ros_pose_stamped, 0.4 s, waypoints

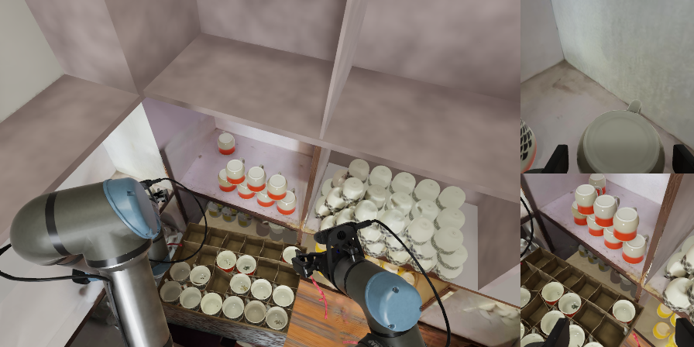R 454 -40 273, 56 43 -71, 61 -80 0, 87. L 589 564 45, 63 53 -57, 64 -77 0, 87. Camera 80 -20 1002, 59 19 -78, 30 -95 0
right_pose: {position: {x: 0.4537, y: -0.0397, z: 0.2726}, orientation: {x: -0.876, y: -0.296, z: -0.361, w: 0.121}}
right_gripper: {position: 0.0875}
left_pose: {position: {x: 0.5885, y: 0.5643, z: 0.0449}, orientation: {x: -0.834, y: -0.302, z: -0.433, w: 0.159}}
left_gripper: {position: 0.0870}

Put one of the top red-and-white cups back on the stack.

right_pose: {position: {x: 0.4529, y: -0.0397, z: 0.2721}, orientation: {x: -0.876, y: -0.296, z: -0.362, w: 0.121}}
left_pose: {position: {x: 0.5922, y: 0.5676, z: 0.0423}, orientation: {x: -0.834, y: -0.302, z: -0.434, w: 0.160}}
left_gripper: {position: 0.0476}
